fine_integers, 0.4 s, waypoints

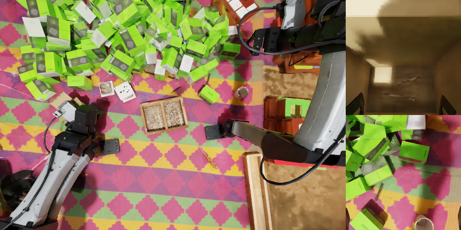R 282 -356 300, 48 1 -88, 0 -100 -1, 98. L 169 354 37, 55 45 -71, 62 -78 -1, 68. Camera 52 -1 720, 8 -8 -99, -13 -99 7
28229,-35576,29951,-30338,130,-7667,9762,16877,35393,3711,-25349,-8819,-10427,6836

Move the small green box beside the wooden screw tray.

28228,-35575,29954,-30338,129,-7668,9808,17257,35367,5475,-25435,-8928,-10409,6564
